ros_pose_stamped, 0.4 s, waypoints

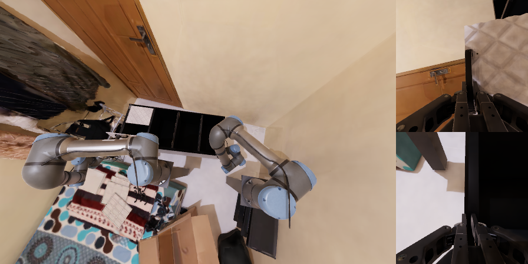R 247 -72 352, -14 49 -86, 99 11 -10, 11. L 212 824 709, 90 -43 0, 9 19 -98, 13. Camera 71 -20 1598, 31 15 -94, 18 -98 -10
right_pose: {position: {x: 0.2468, y: -0.0723, z: 0.3523}, orientation: {x: -0.654, y: -0.709, z: -0.136, w: 0.227}}
right_gripper: {position: 0.0110}
left_pose: {position: {x: 0.2121, y: 0.8239, z: 0.7094}, orientation: {x: -0.311, y: 0.635, z: -0.556, w: 0.436}}
left_gripper: {position: 0.0129}

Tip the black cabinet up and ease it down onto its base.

right_pose: {position: {x: 0.2490, y: -0.0710, z: 0.3527}, orientation: {x: -0.661, y: -0.702, z: -0.130, w: 0.230}}
right_gripper: {position: 0.0102}
left_pose: {position: {x: 0.2263, y: 0.8167, z: 0.7271}, orientation: {x: -0.306, y: 0.640, z: -0.555, w: 0.434}}
left_gripper: {position: 0.0000}
